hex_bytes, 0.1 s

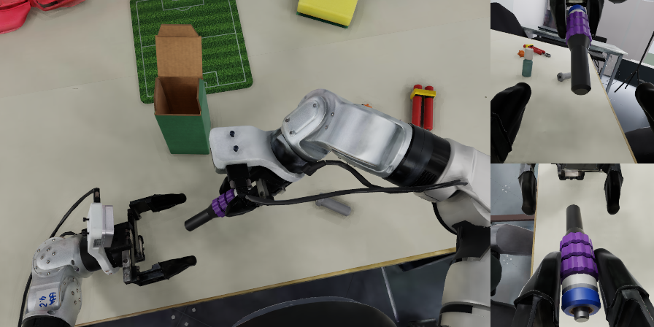R -19 546 153, -63 71 -32, -22 23 95, 26. L -87 585 126, 96 -13 24, 21 -23 -95, 81. Camera 672, 0 94 35, 100 0 0

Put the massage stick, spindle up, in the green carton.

7C280D72C7F37FE807FE57F37CE81A8977F3807005
